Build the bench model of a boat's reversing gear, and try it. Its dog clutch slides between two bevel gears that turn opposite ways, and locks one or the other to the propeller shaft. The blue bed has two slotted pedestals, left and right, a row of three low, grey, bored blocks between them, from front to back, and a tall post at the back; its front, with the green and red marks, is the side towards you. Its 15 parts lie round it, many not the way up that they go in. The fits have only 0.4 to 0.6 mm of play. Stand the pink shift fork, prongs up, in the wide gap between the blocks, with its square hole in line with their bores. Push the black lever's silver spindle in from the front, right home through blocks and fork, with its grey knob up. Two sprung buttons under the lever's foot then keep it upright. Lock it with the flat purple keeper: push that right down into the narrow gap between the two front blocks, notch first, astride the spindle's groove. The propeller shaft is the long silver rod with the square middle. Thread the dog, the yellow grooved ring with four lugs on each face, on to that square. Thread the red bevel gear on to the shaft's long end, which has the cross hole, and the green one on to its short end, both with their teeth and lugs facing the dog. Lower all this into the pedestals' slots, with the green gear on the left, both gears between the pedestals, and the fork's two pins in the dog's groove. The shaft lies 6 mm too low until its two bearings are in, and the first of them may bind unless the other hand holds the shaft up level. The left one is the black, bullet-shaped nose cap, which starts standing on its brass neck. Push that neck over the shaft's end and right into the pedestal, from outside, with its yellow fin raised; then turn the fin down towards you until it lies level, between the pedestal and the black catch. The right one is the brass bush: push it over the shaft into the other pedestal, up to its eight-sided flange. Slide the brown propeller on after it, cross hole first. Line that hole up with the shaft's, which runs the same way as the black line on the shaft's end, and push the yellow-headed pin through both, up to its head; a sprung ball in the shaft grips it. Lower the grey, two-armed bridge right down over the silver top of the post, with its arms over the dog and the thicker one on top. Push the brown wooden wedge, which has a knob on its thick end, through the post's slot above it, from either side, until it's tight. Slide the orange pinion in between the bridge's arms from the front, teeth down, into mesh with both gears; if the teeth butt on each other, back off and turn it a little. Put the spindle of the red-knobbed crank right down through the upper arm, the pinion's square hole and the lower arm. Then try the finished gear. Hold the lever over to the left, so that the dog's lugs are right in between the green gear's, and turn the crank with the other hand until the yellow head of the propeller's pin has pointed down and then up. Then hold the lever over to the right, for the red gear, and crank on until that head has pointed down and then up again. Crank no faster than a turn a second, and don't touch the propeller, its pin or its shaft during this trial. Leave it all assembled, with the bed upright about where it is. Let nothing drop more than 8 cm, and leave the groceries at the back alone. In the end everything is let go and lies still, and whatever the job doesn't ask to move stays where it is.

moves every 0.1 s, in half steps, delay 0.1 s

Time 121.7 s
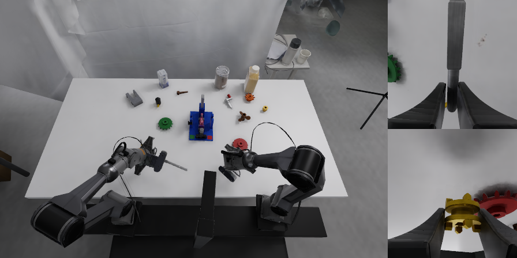C559 R561719348538583542432494573033 L459709345517589543464546419009

R436492461493496536490
R448494469494496529490
R445494462490496531490
R439494453487496534490
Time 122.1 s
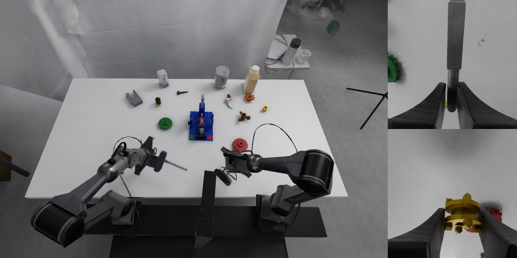C559 R552718342522590539432486572033 L459709345517589543464546419009

R447494461490496531490
R443494458488496532490
R438494452487494534490
R447494456490496531490
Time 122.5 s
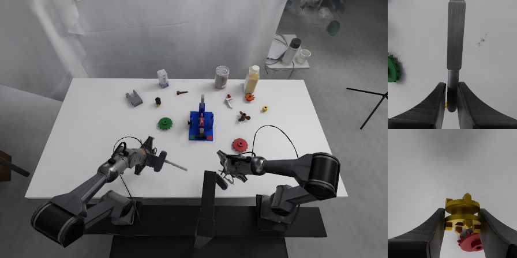C559 R544718336508594534433480572033 L459709345517589543464546419009

R442494452486496533490
R442494445485496535490
R451494452487496530490
R448494449486496533490
